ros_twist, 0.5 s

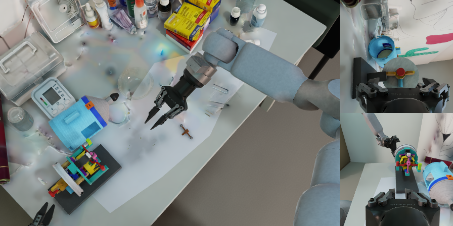R 472 -159 156, -7 88 -48, 100 8 1, 23. L 456 191 118, 53 -84 5, -13 -2 99, 101. Camera 126 24 1280, 28 -21 -94, -59 -81 0

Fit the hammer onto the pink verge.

right_twist: {linear: {x: -0.019, y: -0.101, z: -0.046}, angular: {x: -0.01, y: 0.01, z: -0.03}}
right_gripper: {position: 0.022}
left_twist: {linear: {x: 0.000, y: 0.000, z: 0.000}, angular: {x: 0.00, y: 0.00, z: 0.00}}
left_gripper: {position: 0.102}
